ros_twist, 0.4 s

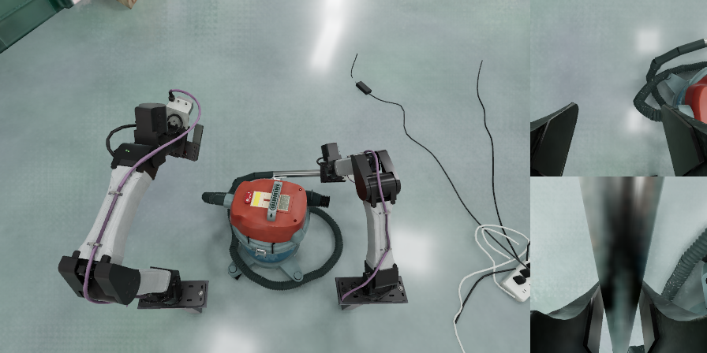R 497 -245 243, 48 -23 -85, -87 0 -49, 33. L 373 255 626, 81 -14 -57, -28 -94 -18, 87. Camera -155 14 1260, 53 0 -85, -2 -100 -1

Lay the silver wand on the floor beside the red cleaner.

right_twist: {linear: {x: -0.028, y: -0.094, z: -0.215}, angular: {x: 0.32, y: 0.54, z: -0.18}}
right_gripper: {position: 0.000}
left_twist: {linear: {x: -0.026, y: 0.083, z: 0.036}, angular: {x: -0.21, y: 0.52, z: 0.58}}
left_gripper: {position: 0.087}
